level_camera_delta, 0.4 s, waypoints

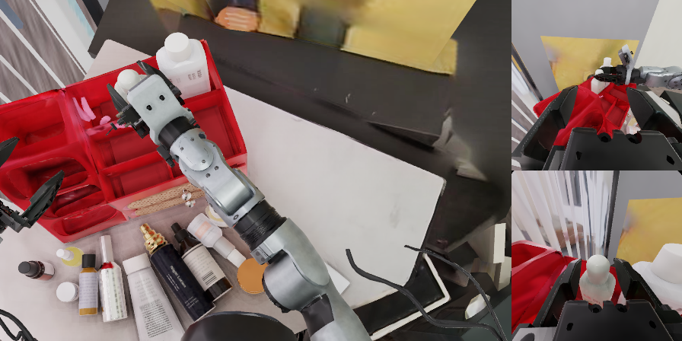R -180 693 321, -65 10 76, 76 0 65, 47. L -274 637 183, 59 8 80, 81 -2 -59, 71. Camera 952, 0 97 26, 100 0 0

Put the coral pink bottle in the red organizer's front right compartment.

R618506411488485488501 L500500500500500500501
